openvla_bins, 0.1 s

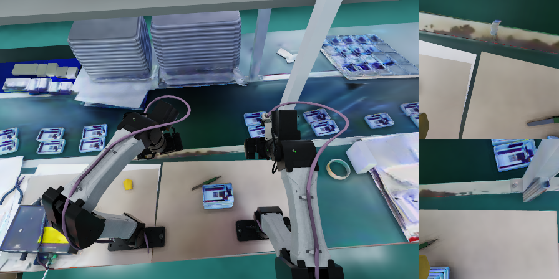R 182 22 728, -2 -4 100, 100 -7 2, 94. L -169 33 787, -7 22 97, 97 -23 13, 94. Camera 878, -3 -53 -84

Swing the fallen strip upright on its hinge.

128 128 128 128 128 128 255 128 128 128 128 128 128 255
